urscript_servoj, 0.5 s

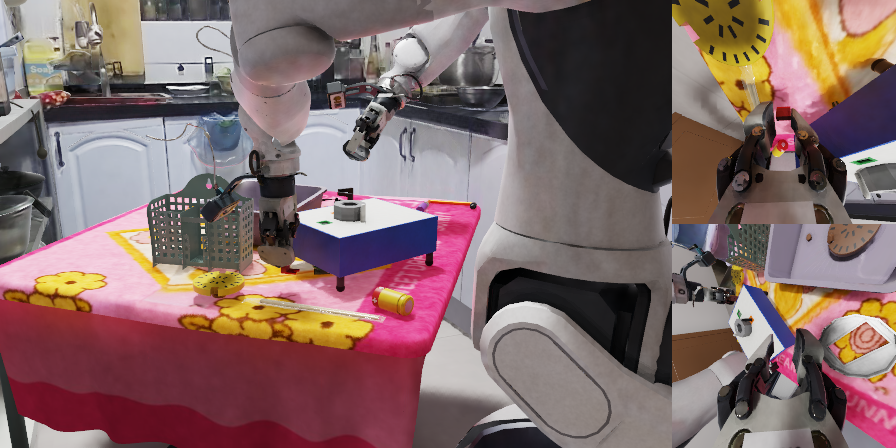R joints 30 -56 -78 -78 65 -35 31, 508 -215 182, 22 67 -71, 38 -73 -57, 26. L joints 18 -66 9 -75 -30 57 -48, 436 128 57, -3 -1 -100, 25 -97 0, 20. Camera -159 890 395, 52 -81 -28, -84 -54 0
servoj([0.5159, -0.9824, -1.3548, -1.3635, 1.1336, -0.6184, 0.5375]) # right
rq_move(203) # right
servoj([0.3189, -1.1457, 0.1538, -1.3076, -0.5228, 0.9935, -0.8372]) # left
rq_move(216) # left

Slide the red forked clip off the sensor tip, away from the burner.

rq_move(200) # right
servoj([0.3559, -1.1683, 0.1730, -1.2506, -0.5464, 0.9539, -0.7756]) # left
rq_move(255) # left
